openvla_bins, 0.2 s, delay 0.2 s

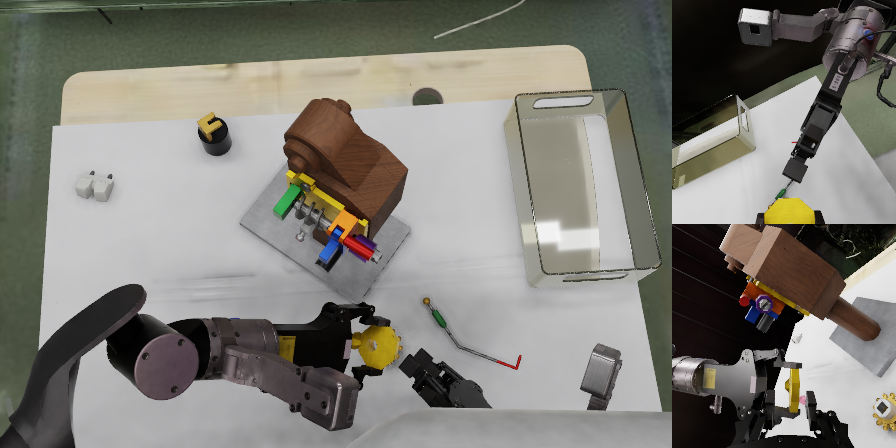R 91 152 776, -71 -63 33, 44 -2 90, 29. L 38 134 797, 80 9 60, -15 99 6, 48. Camera 964, 0 -32 -95

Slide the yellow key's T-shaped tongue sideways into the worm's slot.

128 128 128 128 128 128 105 132 127 126 131 131 126 14
